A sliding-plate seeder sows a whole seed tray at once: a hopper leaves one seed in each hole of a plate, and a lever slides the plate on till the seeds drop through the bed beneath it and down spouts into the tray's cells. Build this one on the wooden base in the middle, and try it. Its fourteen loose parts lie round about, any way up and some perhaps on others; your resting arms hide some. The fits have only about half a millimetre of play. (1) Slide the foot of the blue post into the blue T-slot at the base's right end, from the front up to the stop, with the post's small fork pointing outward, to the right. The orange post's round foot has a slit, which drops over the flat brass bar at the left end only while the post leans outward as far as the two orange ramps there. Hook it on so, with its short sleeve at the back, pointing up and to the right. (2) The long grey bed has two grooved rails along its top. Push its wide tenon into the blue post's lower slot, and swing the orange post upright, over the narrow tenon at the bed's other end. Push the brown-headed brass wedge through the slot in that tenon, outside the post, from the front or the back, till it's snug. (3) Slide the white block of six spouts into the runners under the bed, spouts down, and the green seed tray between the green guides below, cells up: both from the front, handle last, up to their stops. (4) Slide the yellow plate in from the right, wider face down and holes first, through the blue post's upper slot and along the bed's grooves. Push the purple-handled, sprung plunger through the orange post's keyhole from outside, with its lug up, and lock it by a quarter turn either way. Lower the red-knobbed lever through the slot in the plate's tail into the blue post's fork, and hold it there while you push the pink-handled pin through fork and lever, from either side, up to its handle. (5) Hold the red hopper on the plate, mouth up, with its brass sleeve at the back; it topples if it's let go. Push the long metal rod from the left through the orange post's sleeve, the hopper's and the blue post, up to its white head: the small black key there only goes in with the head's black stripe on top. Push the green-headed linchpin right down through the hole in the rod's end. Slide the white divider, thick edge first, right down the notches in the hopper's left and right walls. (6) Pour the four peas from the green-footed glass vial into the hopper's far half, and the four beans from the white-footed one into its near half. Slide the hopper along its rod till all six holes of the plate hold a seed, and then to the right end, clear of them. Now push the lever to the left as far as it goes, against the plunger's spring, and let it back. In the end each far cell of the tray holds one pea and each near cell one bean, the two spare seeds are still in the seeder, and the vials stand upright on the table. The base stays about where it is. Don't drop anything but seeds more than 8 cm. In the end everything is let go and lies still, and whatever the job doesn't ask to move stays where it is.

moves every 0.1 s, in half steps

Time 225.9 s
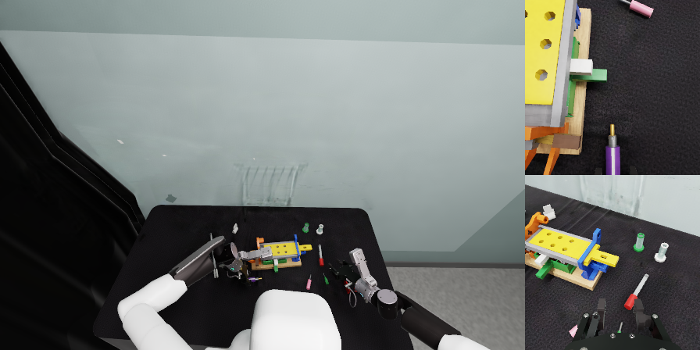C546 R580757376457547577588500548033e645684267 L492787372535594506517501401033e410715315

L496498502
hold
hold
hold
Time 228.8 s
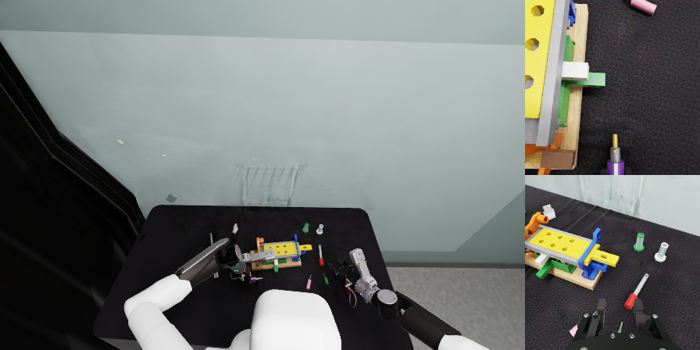C546 R580757376457547577588500548033e645684267 L495791372534594505516499401019e412717317

L492392523504502500490
L487384537506504499490
L482388546
L472426561504502502490
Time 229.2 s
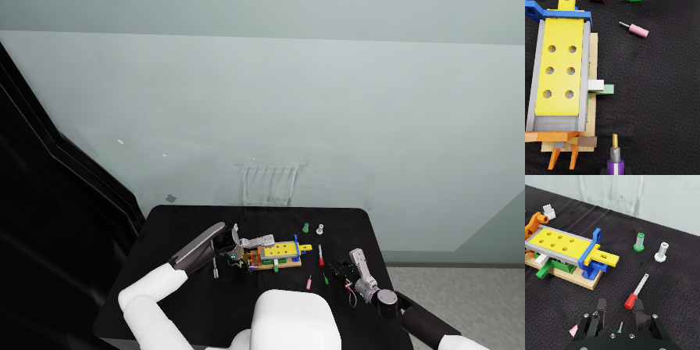C546 R580757376457547577588500548033e645684267 L492771378535594505514500401019e411708320

L465462574
L466482569
L475498559502500502490e512470523
L482512546e514476519
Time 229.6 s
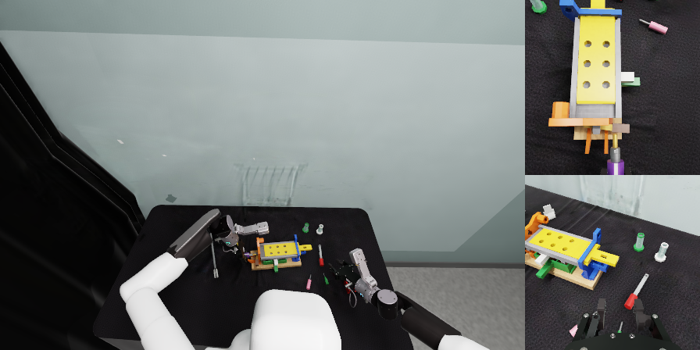C546 R580757376457547577588500548033e645684267 L487769389534594505513500401019e413703324

L483516538502502502490
L489512531
L498512520
L507512511
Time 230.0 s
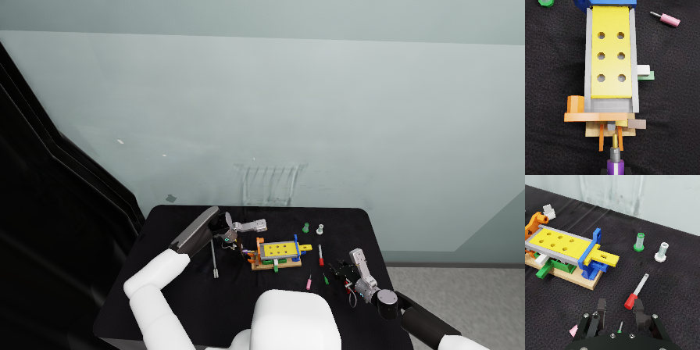C546 R580757376457547577588500548033e645684267 L485772394534594505512501401019e415702327

L509512507e507492507
L507514505e507488507
L503506508
L507504505
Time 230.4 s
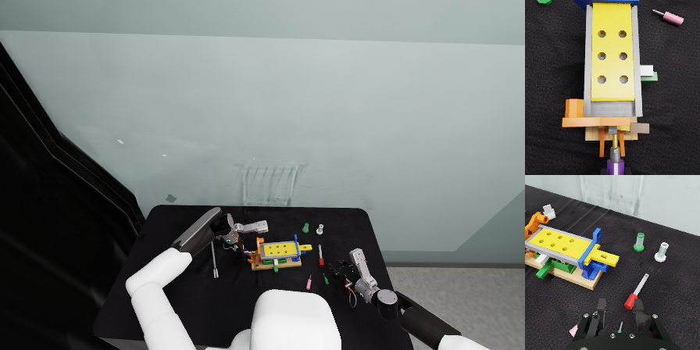C546 R580757376457547577588500548033e645684267 L486775395533594505512501401019e417701328

L511504505
L511504505
L506502501
hold
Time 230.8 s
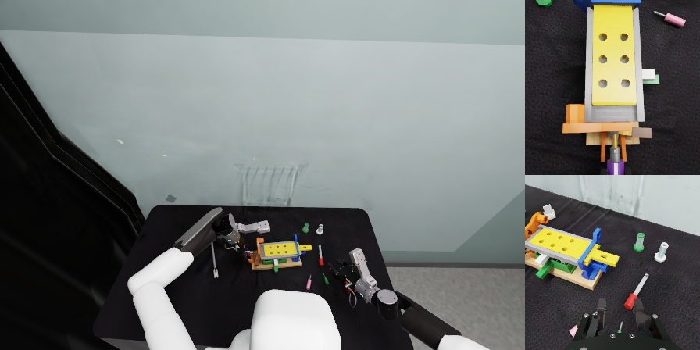C546 R580757376457547577588500548033e645684267 L488776395533594505512501401019e418702329

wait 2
L508500501
L512500503
L516498502
L512498503
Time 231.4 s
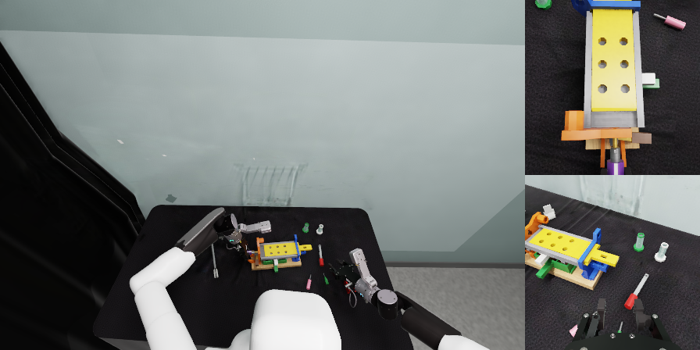C546 R580757376457547577588500548033e645684267 L490776395533594505512501401019e419702329

L512498503
L515498505
L513496505
L506496503
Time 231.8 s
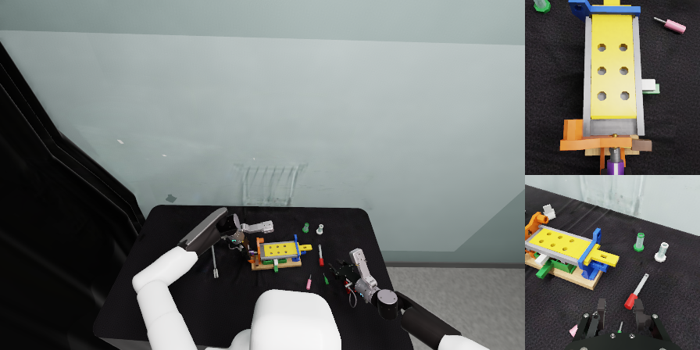C546 R580757376457547577588500548033e645684267 L492776395533594505512501401019e420702330

L500496504
L500496504
L500496504
L500496504
L500496502
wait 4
L506500501500500498490
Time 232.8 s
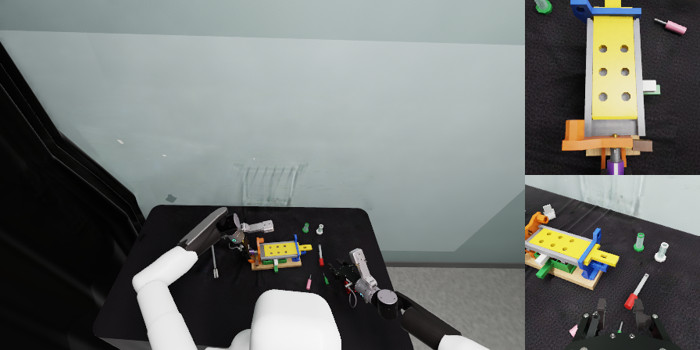C546 R580757376457547577588500548033e645684267 L492775396534594505512501401019e420702330

L510500501
L512502501
L512502499
L508502499
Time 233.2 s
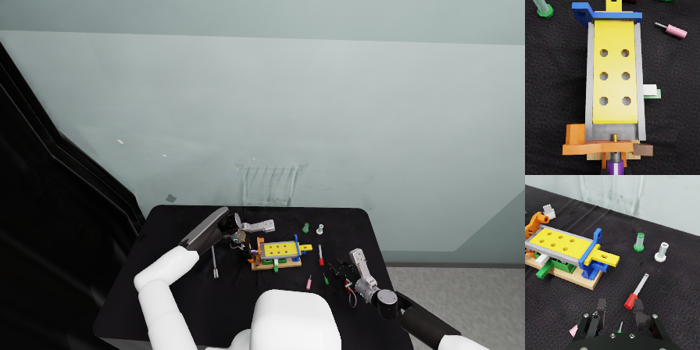C546 R580757376457547577588500548033e645684267 L494775396534594505512501401019e421703331

L504502500
hold
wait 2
L508500501500500502490
L512500501498500504490
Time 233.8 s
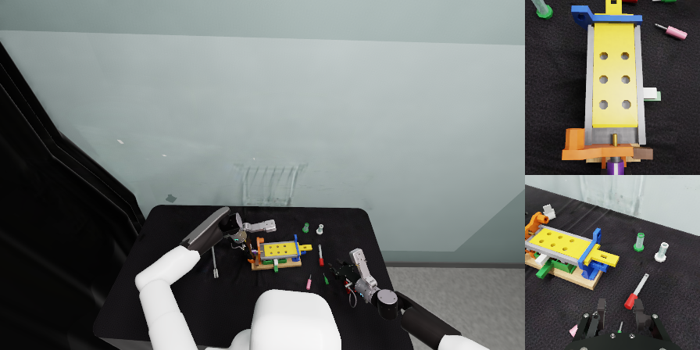C546 R580757376457547577588500548033e645684267 L495775396534594505512501401019e422703331

L510500501
L508500501
L508500501
L504500502
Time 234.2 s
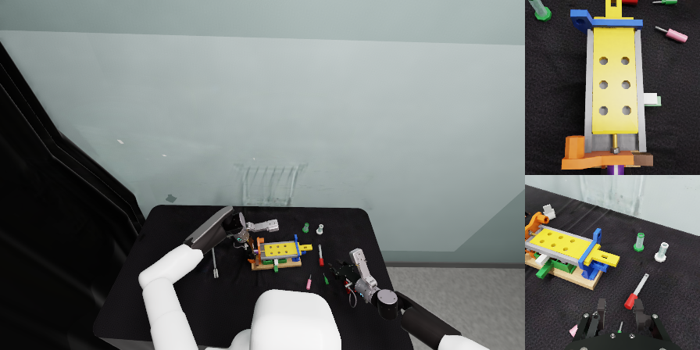C546 R580757376457547577588500548033e645684267 L497775396533594505512501401019e424703332

hold
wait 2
L500500500510500501490
L500500500522500498490
L500500500528502499490
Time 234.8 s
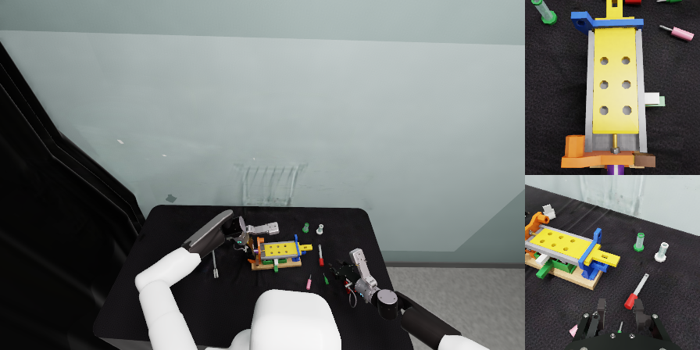C546 R580757376457547577588500548033e645684267 L497775397533594514512510401019e421704330

L500500498528502501490
L500498498528500501490
L500500498528500501490
L500500498528502501490
